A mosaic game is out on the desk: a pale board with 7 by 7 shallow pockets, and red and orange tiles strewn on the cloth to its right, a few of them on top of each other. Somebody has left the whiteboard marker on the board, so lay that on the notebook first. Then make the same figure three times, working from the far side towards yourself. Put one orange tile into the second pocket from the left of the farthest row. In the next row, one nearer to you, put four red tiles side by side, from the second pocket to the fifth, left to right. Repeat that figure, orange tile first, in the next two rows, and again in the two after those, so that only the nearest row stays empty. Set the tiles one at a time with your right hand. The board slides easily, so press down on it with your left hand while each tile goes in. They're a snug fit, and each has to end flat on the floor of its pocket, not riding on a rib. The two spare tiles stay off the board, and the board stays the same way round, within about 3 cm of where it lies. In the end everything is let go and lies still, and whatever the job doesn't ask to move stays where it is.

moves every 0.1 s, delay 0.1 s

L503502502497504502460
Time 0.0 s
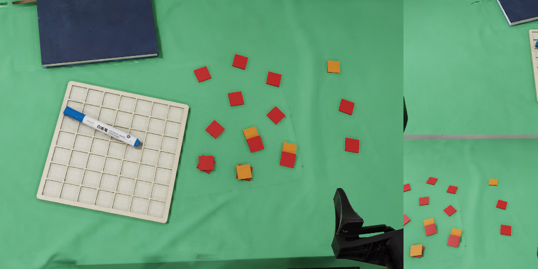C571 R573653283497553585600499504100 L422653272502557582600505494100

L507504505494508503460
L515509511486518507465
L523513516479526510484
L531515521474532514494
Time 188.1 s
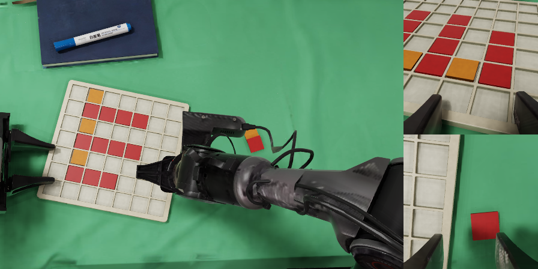C571 R516707301501597523600500496037 L461714305594534507508499400050

R503505499 L477551500498500524500
R503505499 L477551500498500524500
R503504499 L477551500499500524500
R501502499 L477551500498500524500
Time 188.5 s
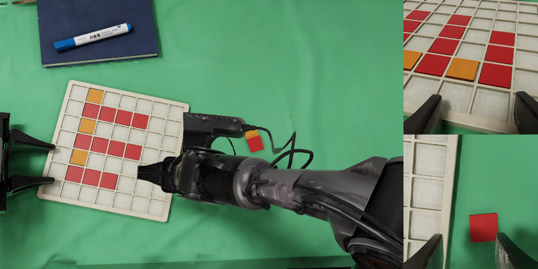C571 R517708301501597523600499496037 L461714305594534507508499400050

L477551500498500524500
L477551500499500524500
L477551500498500524500
R504506498499498500500 L477551500498500524500
R508512496499496499500 L477551500498500524500
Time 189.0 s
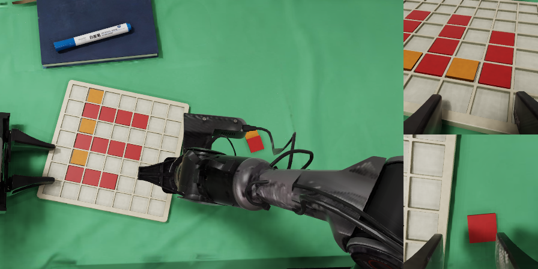C571 R517709300501597523600500497037 L461714305594534507508499400050

R509515495499495499500 L477551500498500524500
R508515496500495499500 L477551500498500524500
R504514499500497500500 L477551500498500524500
R501514500 L476551500498500524500
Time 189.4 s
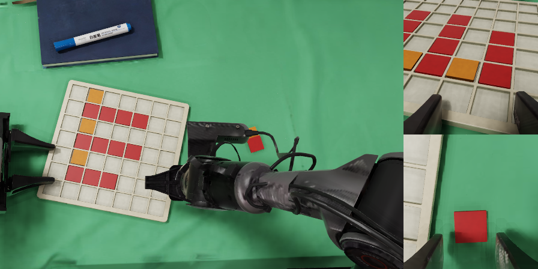C571 R520714299501597523600498502037 L461714305594534507508499400050

R501509500 L477551500498500524500
R501504499 L477551500499500524500
R502501499 L477551500498500524500
R502500499 L477551500498500524500
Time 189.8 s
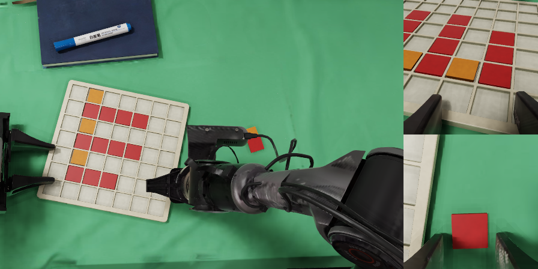C571 R520716299501597523600499503037 L461714305594534507508499400050

R503500499500500499483 L477551500498500524500
R503500499500500499483 L477551500498500524500
R503500499500500499491 L477551500498500524500
R503500499 L477551500498500524500
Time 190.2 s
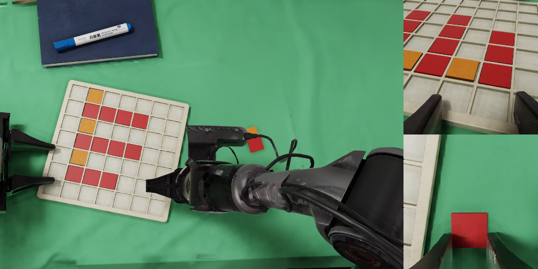C571 R520716299500597523600500503024 L461714305594534507508499400050

R503500499 L477551500498500524500
R503500499 L476551500499500524500
R502500499500500499506 L476551500499500524500
R502500499 L477551500498500524500
R502500499 L477551500498500524500
R502500499 L477551500498500524500
R502500499 L477551500498500524500
L477551500498500524500
L476551500498500524500
L476551500499500524500
L477551500498500524500
L477551500498500524500
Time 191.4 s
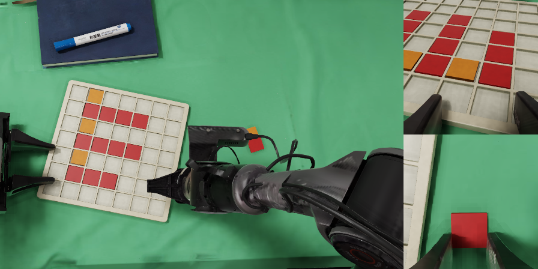C571 R520716299501597523600499502024 L461714305594534507508499400050

L477551500498500524500
L477551500498500524500
R499494500 L477551500498500524500
R499487500 L477551500499500524500
R486479499498502503490 L477551500498500524500
R471473498497503505490 L477550500498500524500
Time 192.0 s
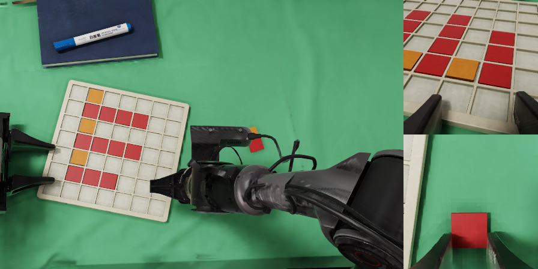C571 R522714298504597522600496502024 L461714305594534507508499400050

R443475496492508511504 L477551500498500524500
R424479494487512515500 L477551500498500524500
R419489493486513516500 L477551500498500524500
R424497491486511514500 L477551500499500524500
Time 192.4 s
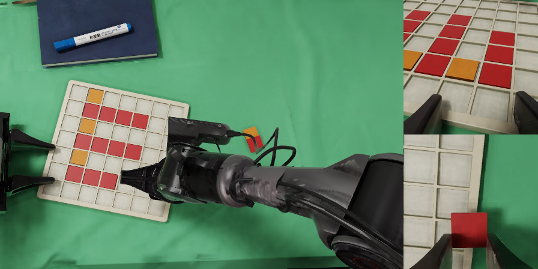C571 R507709296497599513600504491024 L461714305594534507508499400050

R442504494491507510500 L477551500498500524500
R455506496495504507500 L477551500498500524500
R470508501498502505500 L477551500498500524500
R478508505500501504500 L477551500498500524500
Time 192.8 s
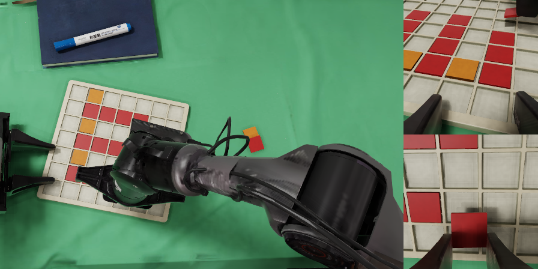C571 R491712292491600502598509483024 L461714305594534507508499400050

R485506507500501504500 L477551500498500524500
R489503508501501505500 L477551500498500524500
R494503508501501505500 L477551500498500524500
R499501508501501504500 L477551500498500524500
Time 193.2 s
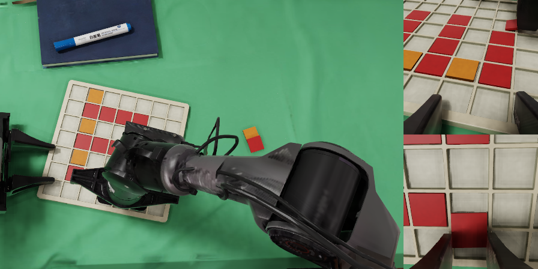C571 R490714292492600501598508483024 L461714305594534507508499400050

R504501508502501503500 L477551500498500524500
R508501509502501501500 L477551500498500524500
R507502511503501499500 L477551500498500524500
R506502514504501496500 L477551500498500524500
